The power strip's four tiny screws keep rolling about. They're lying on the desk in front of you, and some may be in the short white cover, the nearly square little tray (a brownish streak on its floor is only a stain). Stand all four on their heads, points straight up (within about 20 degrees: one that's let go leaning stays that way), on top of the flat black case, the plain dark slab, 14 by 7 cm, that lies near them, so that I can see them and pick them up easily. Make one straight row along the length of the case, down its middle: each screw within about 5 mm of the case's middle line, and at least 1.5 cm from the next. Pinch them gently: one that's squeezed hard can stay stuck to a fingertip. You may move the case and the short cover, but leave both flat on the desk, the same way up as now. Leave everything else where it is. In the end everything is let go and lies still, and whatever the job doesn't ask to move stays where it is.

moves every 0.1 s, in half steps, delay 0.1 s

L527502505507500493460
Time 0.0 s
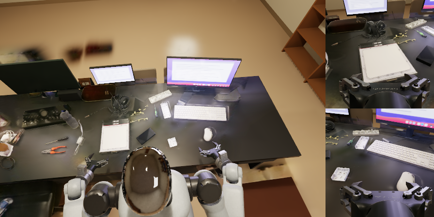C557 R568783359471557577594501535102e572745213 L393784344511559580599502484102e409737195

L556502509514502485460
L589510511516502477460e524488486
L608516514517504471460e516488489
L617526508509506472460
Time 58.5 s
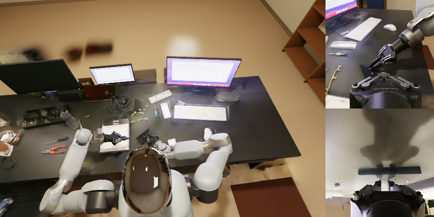C557 R464814390454557568417499444014e585741340 L438783370579557522526501403000e361744265

R509462490490500500500
R512454490482502499500
R541446489471504499500
R567452476461504498500
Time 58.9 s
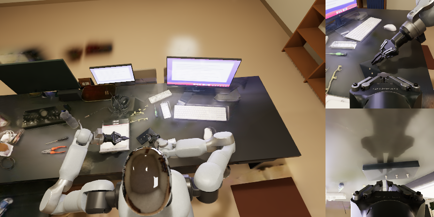C557 R468808387456566561416495446009e589737339 L438783370579557522526501403000e361744265

R588460481461508495500
R595472476460510493500
R603486472458510491500e560458459
R611498473456512489500e554462460
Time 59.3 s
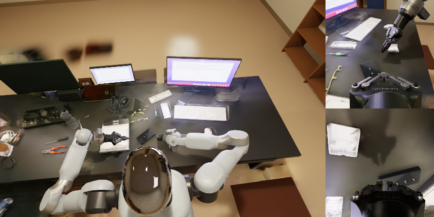C557 R487804380464585539412483455009e602725335 L438783370579557522526501403000e361744265

R600514481457514487500
R589528489461514484500
R552532497472512489500
R527532505480508491500
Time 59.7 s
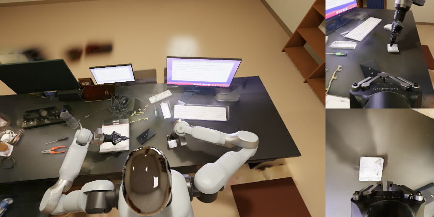C557 R506808374474596513407479469009e608720331 L438783370579557522526501403000e361744265

R506520501489502496500
R499506506e494490511
R496498501e497490507
R496498501
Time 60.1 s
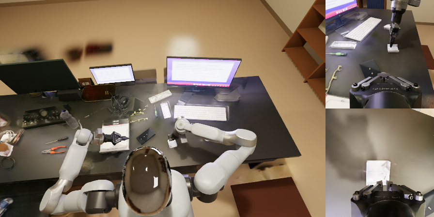C557 R508811375478597507406480473009e606719333 L438783370579557522526501403000e361744265

R496498499
R496498499
R496500499
hold
hold
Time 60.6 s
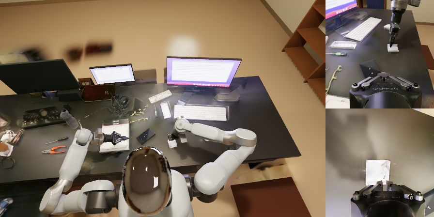C557 R508811375477597507406480473009e606719333 L438783370579557522526501403000e361744265

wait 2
R498508498
R496516499
R496520499
R496520501
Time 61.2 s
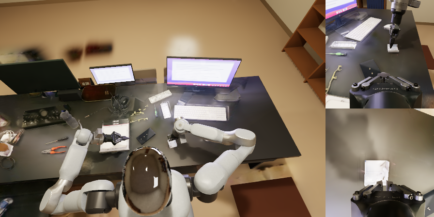C557 R507812375477597507406480472009e606719334 L438783370579557522526501403000e361744265

R496518501e492488514
R498516500e492482515
R503510506
R501508506
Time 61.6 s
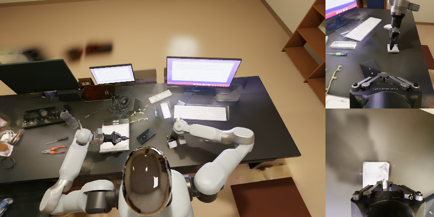C557 R506816374477597507406480473009e604718336 L438783370579557522526501403000e361744265

R501506504
R500506502
R500504500e497486509
R500504500e497484509
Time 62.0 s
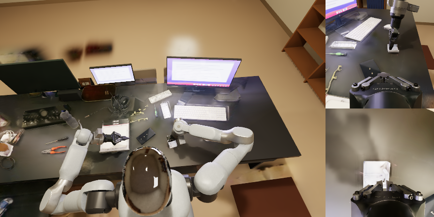C557 R506817375477597507406480473008e604718336 L438783370579557522526501403000e361744265

hold
hold
hold
hold
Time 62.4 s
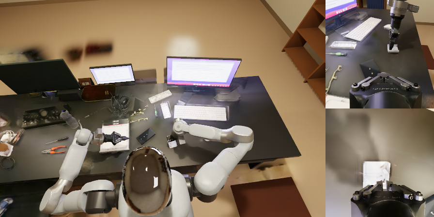C557 R506817375477597507406480473008e604717337 L438783370579557522526501403000e361744265

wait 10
R502500500500500500495
R502500500500500500495
R502500500500500500495
hold
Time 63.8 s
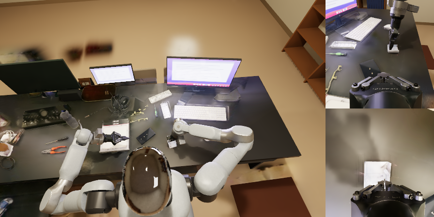C557 R506817375477597507406480473003e603717337 L438783370579557522526501403000e361744265

hold
hold
R500500500500500500509
hold
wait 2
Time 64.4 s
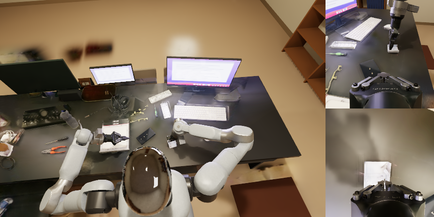C557 R506817375477597507406480473004e604716337 L438783370579557522526501403000e361744265

R502494500
R504488499
R504474499
R504460499
R498466500503490504500e508470501
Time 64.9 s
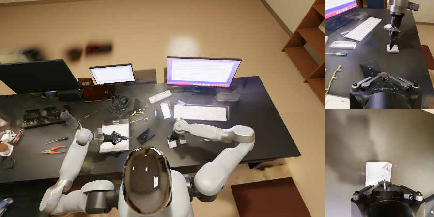C557 R507815375478597506406480473004e605715337 L438783370579557522526501403000e361744265

R492478499505480505500e505470503
R483484497507466503500
R473484495507456503500
R462488492506454501500
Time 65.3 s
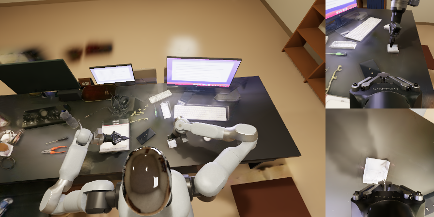C557 R505810374474596505413479455004e605710338 L438783370579557522526501403000e361744265

R459494495508452499500e458450550
R455500496509452492500e431416573
R464504500510454486500
R465508498509456482500
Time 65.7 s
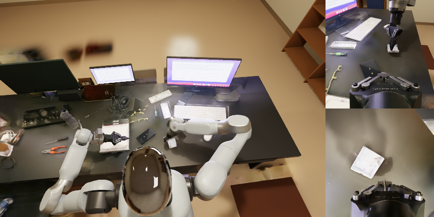C557 R497810372475597501434484427004e595701348 L438783370579557522526501403000e361744265

R469516495509458480500e389428564
R471522499508462478500e380436557
R478528502508468476500
R484528503507478481500
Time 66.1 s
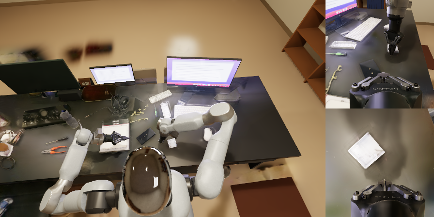C557 R491814371489599501456496410004e575689359 L438783370579557522526501403000e361744265

R490524502504484487500e420472520
R499514504503492493500e451474510
R501502506
hold
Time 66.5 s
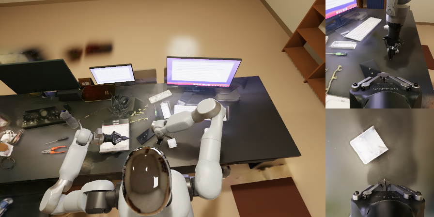C557 R490818371497600503465502406004e562685363 L438783370579557522526501403000e361744265

R496498501
R496498501
R496498501
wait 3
R500500500500500500514
R500500500500500500512
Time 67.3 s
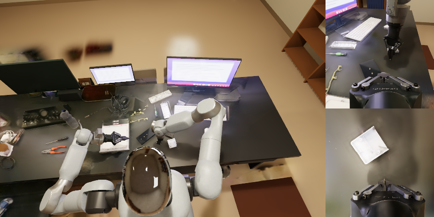C557 R490818371497600504465502406005e561684363 L438783370579557522526501403000e361744265

R500500500500500500508
hold
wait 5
R500498500505504507500
R500494500511508516500
